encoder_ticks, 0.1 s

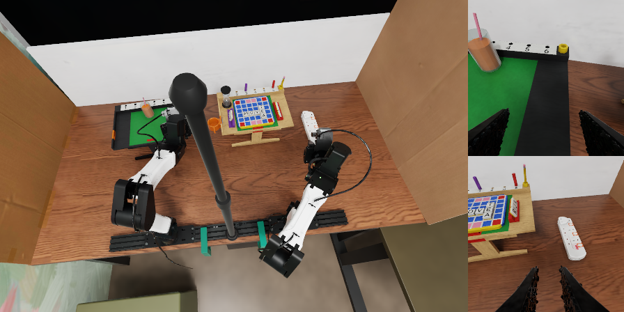R joints -40 37 37 -28 -31 -15, 245 -341 250, 91 -11 -41, -11 -99 1, 19. L joints -17 83 52 3 -24 -12, 432 193 214, 89 17 -43, 17 -98 -2, 63. Camera -194 -10 1011, 48 -3 -88, -10 -99 -2
1588,2465,2464,1730,1696,1881,19,1855,2991,2638,2082,1775,1913,63

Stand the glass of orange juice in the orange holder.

1588,2465,2464,1730,1696,1881,19,2003,3067,2726,2091,1923,1987,65
